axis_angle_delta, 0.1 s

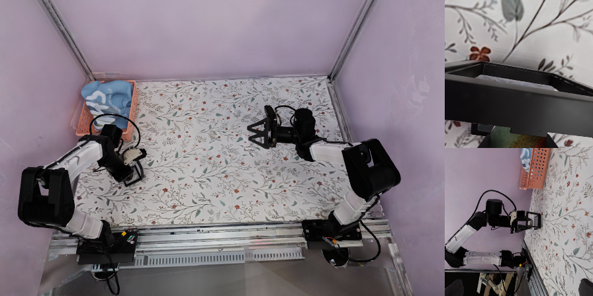R 328 -123 182, 18 98 -12, 15 -15 -98, 94. L 250 354 46, 2 -9 -100, -79 -62 4, 42. Camera -180 9 995, 49 -3 -87, -5 -100 0

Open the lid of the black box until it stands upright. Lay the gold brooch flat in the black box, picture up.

right gripper: 9.4
left position: 1.0 -0.1 -0.8; rotation: 0.00 -0.87 -0.49 2.9; gripper: 3.8
